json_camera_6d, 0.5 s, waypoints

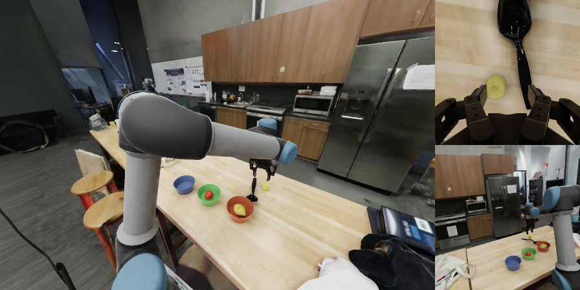R 230 163 749, 4 90 44, -86 -20 48, 57. Camera 576, -5 -89 -44
{"arm": {"position": [0.230, 0.163, 0.749], "rotation": [-0.512, 0.400, -0.760, -0.858, -0.195, 0.475], "gripper": 0.057}}

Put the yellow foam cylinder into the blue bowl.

{"arm": {"position": [0.258, 0.165, 0.750], "rotation": [-0.639, 0.370, -0.674, -0.768, -0.261, 0.585], "gripper": 0.057}}
